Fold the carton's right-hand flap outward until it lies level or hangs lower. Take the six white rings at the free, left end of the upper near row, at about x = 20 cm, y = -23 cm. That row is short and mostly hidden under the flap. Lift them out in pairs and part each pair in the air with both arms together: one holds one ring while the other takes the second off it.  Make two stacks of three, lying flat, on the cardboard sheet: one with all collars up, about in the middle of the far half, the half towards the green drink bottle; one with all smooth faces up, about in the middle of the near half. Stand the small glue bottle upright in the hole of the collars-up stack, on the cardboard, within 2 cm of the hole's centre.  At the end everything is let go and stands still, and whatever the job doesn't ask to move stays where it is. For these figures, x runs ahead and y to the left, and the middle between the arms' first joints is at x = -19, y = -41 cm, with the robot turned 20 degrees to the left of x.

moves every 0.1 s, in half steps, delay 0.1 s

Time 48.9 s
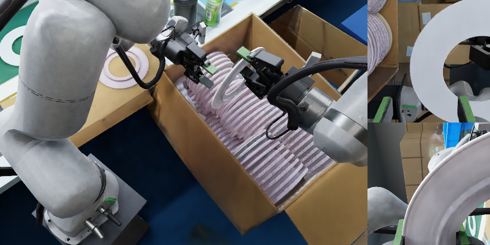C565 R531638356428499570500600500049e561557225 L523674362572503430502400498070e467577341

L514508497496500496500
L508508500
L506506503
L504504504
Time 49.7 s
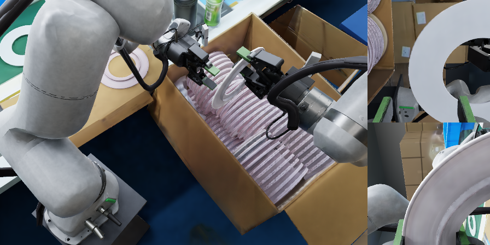C565 R531638356428499570500600500049e561557225 L524675361571500430499400500070e468579342

L503504500
hold
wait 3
L509500494
L514500489499502501500
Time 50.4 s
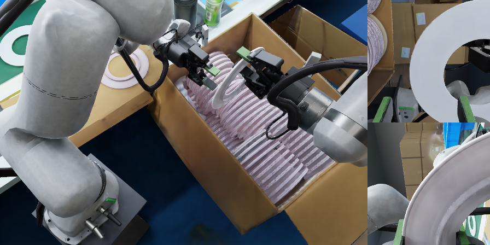C565 R531638356428499570500600500049e561557225 L525675361572500430500400500070e468579342

L532498472497504497500
L546498458497508497500
L555500450497508497500
L558502444496508499500
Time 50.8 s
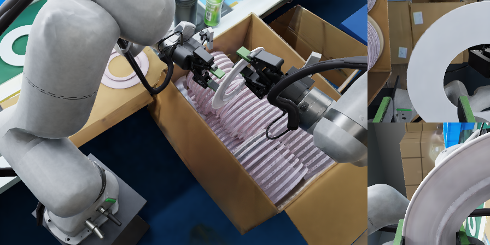C565 R531638356428499570500600500049e561557225 L530675357570497429497400502070e470580342

L549500447497506500500
L539500451
L525500462
L515500472
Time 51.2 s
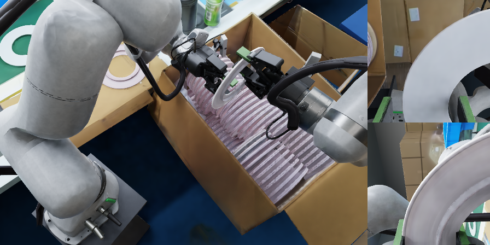C565 R531638356428499570500600500049e561557225 L537675351568495427496400503070e472580340

L506498480
L502496487
L500494489
L500494489
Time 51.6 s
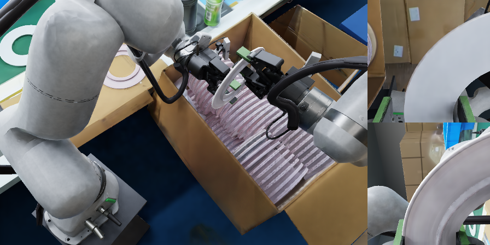C565 R531638356428499570500600500049e561557225 L538676350568495427497400504070e473580340

L500494489
L500494489
L499494490501500501460
L500492492501500501460
L499490496503500500460
R499494501 L497496497501500501460
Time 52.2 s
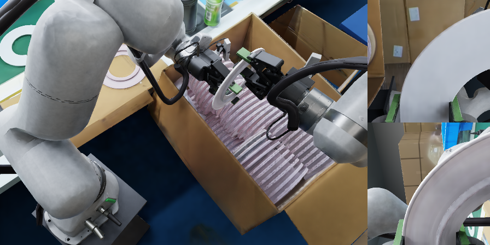C565 R531639356429500570500600500050e561557224 L539675349568496427497400503050e472579339

R499496501 L497496497501500501460
L499498496500502500460
L499500496
L501500496
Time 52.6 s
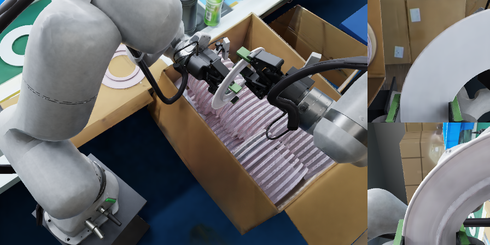C565 R531638356428500570500600500050e561556224 L538675349568496427497400503049e472578338

L501500496
L501500496
L501500496
R501500501500500500522
R501500501500500500522
R500500503500500500522
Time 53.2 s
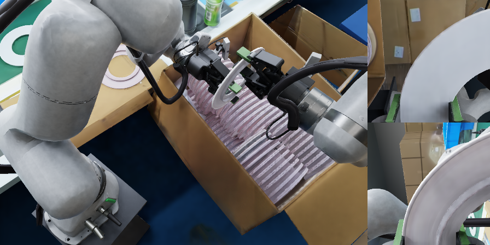C565 R531638356428500570499600500053e561556224 L538675349568496427498400503050e472578338

R500500500500500500514
L496500507
R499504499 L491500514
R499504499 L491500514
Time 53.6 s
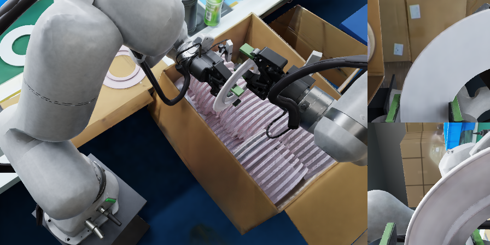C565 R531638356429499570499600501071e561556224 L539675347567496426498400503050e473578338

R499504499 L491500514
R499504499 L494500508
R499504499 L497500503
R499504499
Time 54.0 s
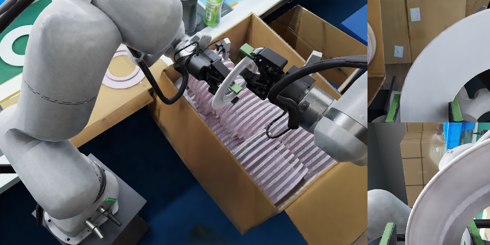C565 R531638356429499570499600501071e561556224 L538675349568496427498400503050e472578338

R499504499
R506504492 L493500504
R513504485 L484498512
R532502469 L463496530
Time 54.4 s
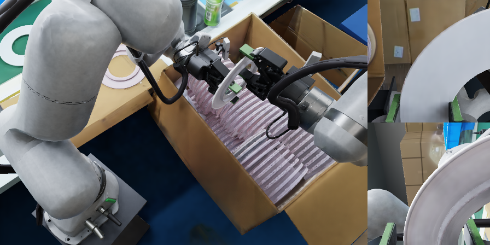C565 R531638356428499570499600500071e561556224 L538675349568496427497400503050e472578339

R549500453 L445496547501500501490
R563496439499498501500 L424496548507500507490
R569494428497496503500 L410496542513498513490
R564490428494496503500 L413492531514498514490
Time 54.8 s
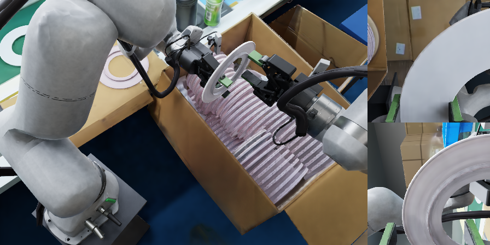C565 R537640352429499571498600499071e562556223 L530674354568498427499400502050e469578340

R553492437489496508500 L412486518517498517490
R546494447484496512500 L411484508519496520490
R539496454483496517500 L412486501521494522490
R539500460480496519500 L410484498522492523490
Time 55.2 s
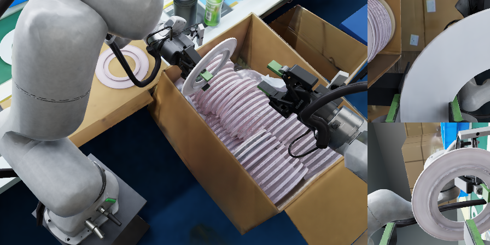C565 R546640345430500571493599493071e563555220 L516674359567510427508400494050e463574339

R539502462477496522500 L410482498522492523490
R539504465477496522500 L412482498521492524490
R540504467477494522500 L412482498521492524490
R540506467477494522500 L411482500521492524490
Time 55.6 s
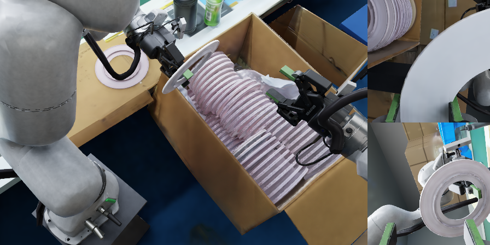C565 R552642342430500571481597482071e564555219 L502673361566525429519403484050e455566333

R540508470477494522500 L414484500521492524490
R542510471477496525500 L414484500521492524490
R541512474477496525500 L412482501522492523490
R541514474477496525500 L416482503521492522490
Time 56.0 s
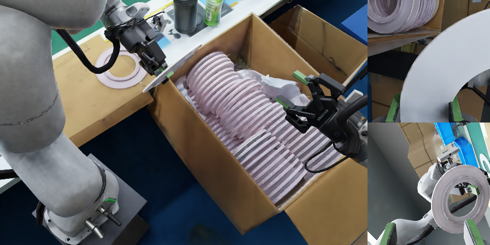C565 R558642339430501571470591470071e566555219 L487672362563540434531408474050e446559325

R541514474477494525500 L416480503521490522490
R543512475477494525500 L414480503521490522490
R543510478477494525500 L415482504522490520490
R544510480477494525500 L415482504522490520490
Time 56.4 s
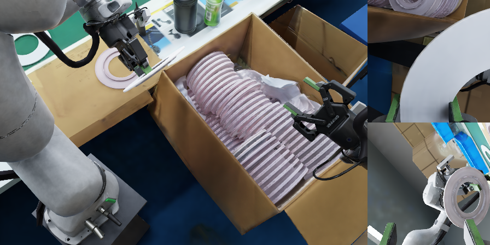C565 R565645335430501571458580458071e568556219 L471671363558555440544417465050e435554315

R546510481477494525500 L414482506522490520490
R544512480477494525500 L419482506522492520490
R547512480478494526500 L418490507522492517490
R547512480478494526500 L418498507522492517490
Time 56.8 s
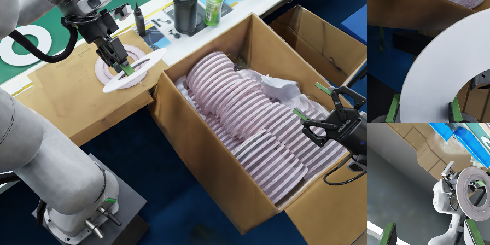C565 R570646333430501571449570450071e571557219 L458670365552566446552425459050e426552307

R546512481477494525500 L422504509521492516490
R546512481477494525500 L422514509520492514490
R544512480477494525500 L422520509518492516490
R544510480477494525500 L423526510518492516490
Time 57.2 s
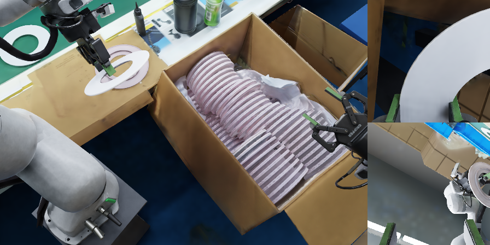C565 R576648331430501572441556442071e574558220 L445672366546575453559434453050e420552300

R546512478477494525500 L421528510518492516490
R547512477477494525500 L419528511518494516490
R546512478478494526500 L422526511520494514490
R546512478478494526500 L422526511520494514490
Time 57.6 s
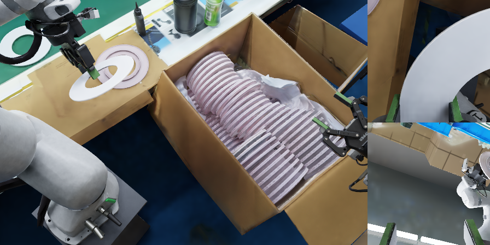C565 R583650328430501572434538435071e578560221 L430677368539583460567445450050e418552298

R544512477478494526500 L419528511521496513490
R543512478478494524500 L422528511520496512490
R539510479481494521500 L419528511520498512490
R534508481484494518500 L418528513521500513490
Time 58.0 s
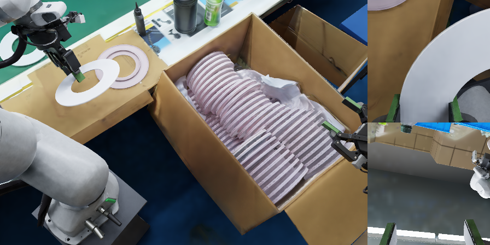C565 R589652326431500572430522432071e581561221 L417682369532589468573455449050e417552297

R527506482487492515500 L418530513521500513490
R519504485491492511500 L415532513520500514490
R513502487496492507500 L412534513520500514490
R509502489499494504500 L412534513518500516490
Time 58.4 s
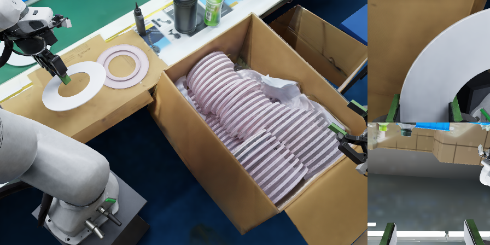C565 R591653325430500572429515431071e583562222 L406686371526593475576464446050e416552296

R506500489500494503500 L408538514517500517490
R506500489500494503500 L404540512515500519490
R506500489499494501500 L404542512514502520490
R506500492 L402542511514502520490
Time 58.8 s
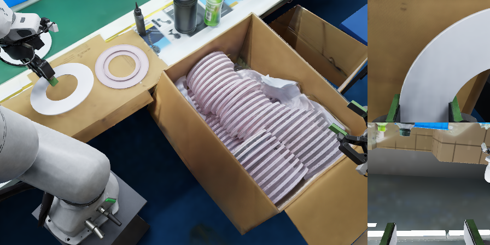C565 R592653325429500571430514430071e584562222 L393690373520597485580475445049e416552297

R506500494 L399542511514502520490
L402542511514502520490
L412540510512500519490
L432534510510498513490
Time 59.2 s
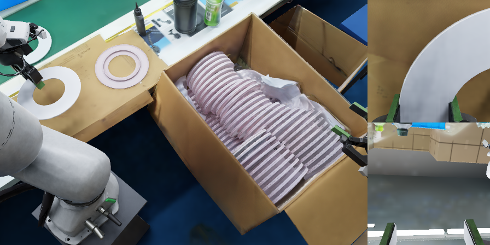C565 R593653324428500570431513429071e585563222 L380695374511599492581486443049e418552303

L450536509508498511490
L462538509508500511490
L469538508508500511490
L474536505505500511490
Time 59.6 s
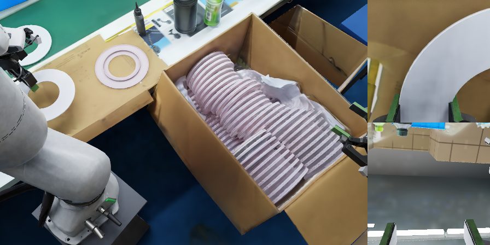C565 R593653324428500570431513429071e585563222 L373700375506600497582493444049e421553311

L480530505504500510490
L483526505504500507490
L484524507506500506490
L486524505506500506490
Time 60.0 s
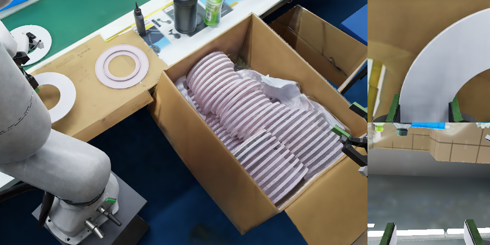C565 R593653324428500570431513429071e585563222 L373704375503600497583496444049e423555316

L487524504504500507490
L487518504504500507490
L487512504503500506490
L487508504
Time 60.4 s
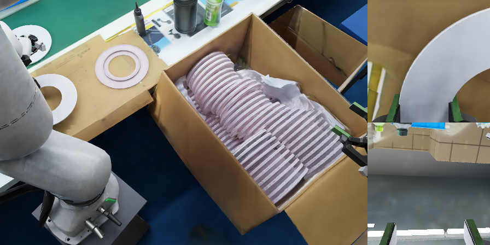C565 R593653324428500570431513429071e585563222 L372706375501600498583498444049e425556319

L487504504
L489502505
L489502505
L490504504
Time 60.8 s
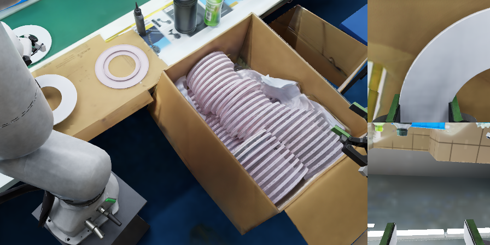C565 R593653324428500570431513429071e585563222 L372707375501600499583499444049e425556320

L493504501
L496502501
hold
hold
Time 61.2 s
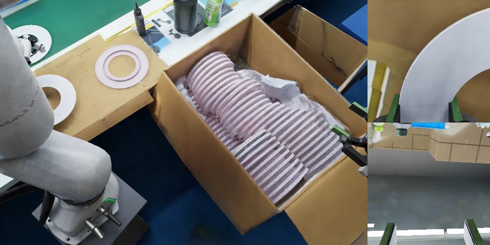C565 R592653324428500570431513429071e585563222 L371707375500600499583500444049e425556321

hold
hold
hold
hold
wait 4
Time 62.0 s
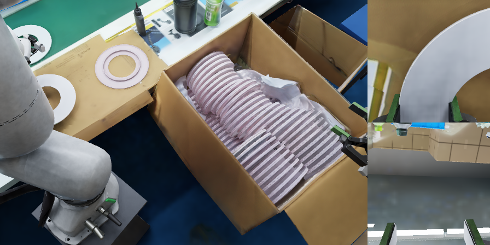C565 R592653324428500570431513429071e585563222 L370707376499600500583500444049e425556321

hold
L503510500
L503520500
L503534500
L497548497
L492546497
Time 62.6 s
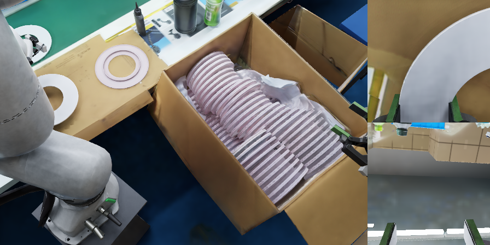C565 R592653324428500570431513429071e585563222 L372709377502600501583499445049e426557323

L487542496
L486530497
L487522498
L490512498
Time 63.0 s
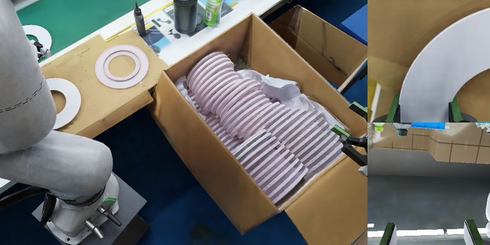C565 R592653324428500570431513429071e585563222 L372714376501600500583499444049e426560329

L493508498
L493504498
L493504498
L493504498
L493504498
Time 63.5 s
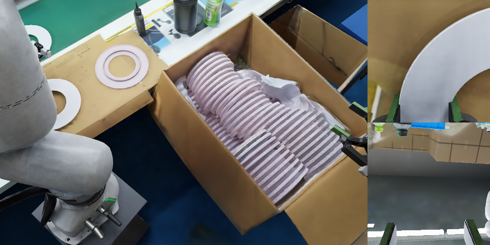C565 R592653324428500570431513429071e585563222 L372715376500600500583500444049e426561331

L494504497501502501520
L496502499500502500520
L497502497500500500520
L499500499500500500514
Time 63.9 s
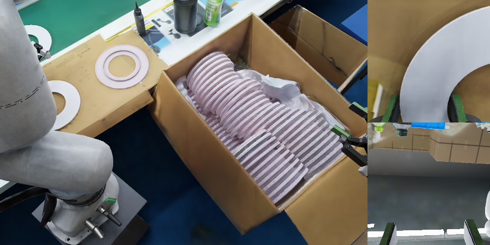C565 R592653324428500570431513429071e585563222 L371716376500600500583500444063e426561331

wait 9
L501480499
L501460499
L518422496499500499460
L541388494499500496460
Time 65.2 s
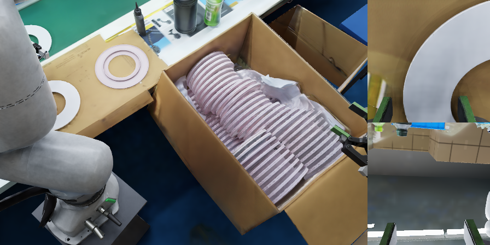C565 R592653324428500570431513429071e585563222 L368713376497600498582502442068e425559327

L591374485500500489460
L633376474503500480468e392454212
L625410471506500480485e401474256
L631406468509500480491
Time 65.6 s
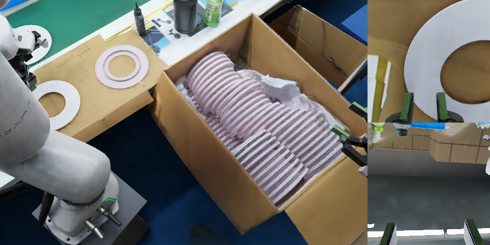C565 R592653324428500570431513429071e585563222 L374700375496600493581499441023e421554310

L626402467506500483500
L619412462502502487500
L611422465500502492500
L587442466
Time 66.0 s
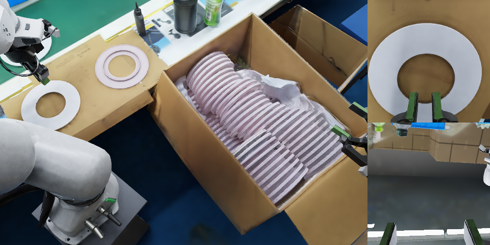C565 R592653324428500570431513429071e585563222 L392687373505600494579493440019e413553284

L581466463497500497500
L584484460496500499500
L588494459494502497500
L598500461494502497500
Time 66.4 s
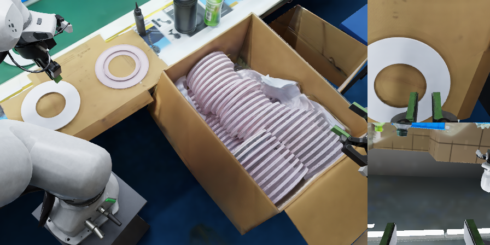C565 R592653324428500570431513429071e585563222 L404682370507599493578490438019e411555274

L605500462494502494500
L608498465496500493500
L610496464494500491500
L610496464494498491500
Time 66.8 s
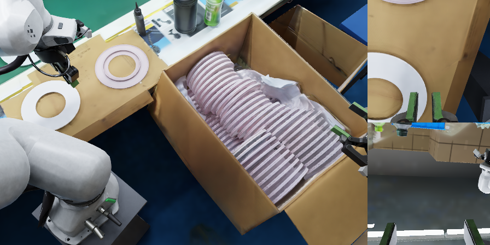C565 R592653324428500570431513429071e585563222 L417684367508599490575487436019e411556272

L608496462493498493500
L608496462493500493500
L608496462493500493500
L605496462493500493500
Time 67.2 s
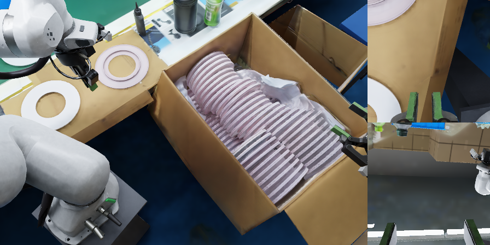C565 R592653324428500570431513429071e585563222 L434685364511598487573483434019e410556273

L605498462493500493500
L605498462493500493500
L601500464494500494500
L602502465494500494500
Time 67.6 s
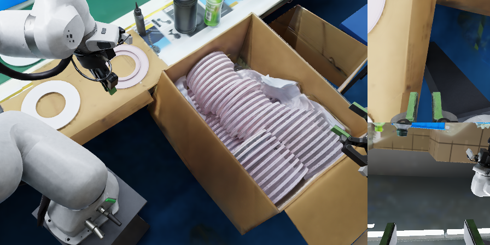C565 R592653324428500570431513429071e585563222 L448685360515597483571478433019e409555276

L601504466494498494500
L597506468494498494500
L595510469494500497500
L595514469493500498500
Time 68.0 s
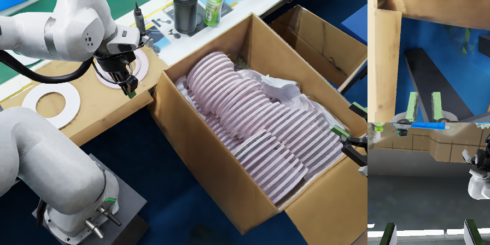C565 R592653324428500570431513429071e585563222 L461684357518596481568474432019e408555279

L592516472493500498500
L594516473492500500500
L594516476492500500500
L591512479493500501500
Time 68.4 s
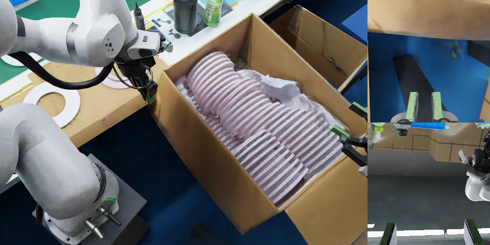C565 R592653324428500570431513429071e585563222 L476686353522595478565469431019e410554286

L592512480491500503500
L594512482491500503500
L592512483493500501500
L594514482493502501500
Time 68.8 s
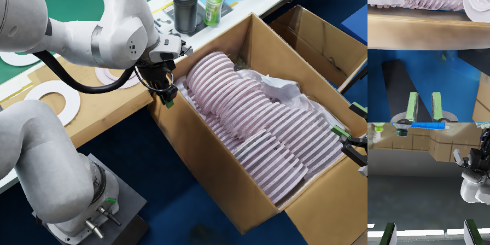C565 R592653324428500570431513429071e585563222 L491687349524594475563465431019e417552294

L595514480493502501500
L592514480493504501500
L594514482494504500500
L594516485494506500500
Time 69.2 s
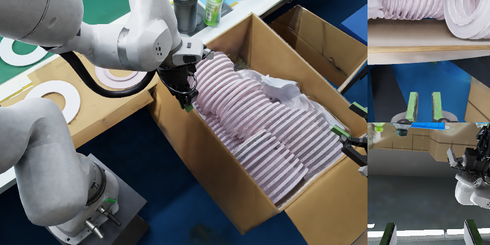C565 R592653324428500570431513429071e585563222 L505687346526592471561461431019e426551299

L591516485494506500500
L592516483493506498500
L595516483493506498500
L594516482493506498500
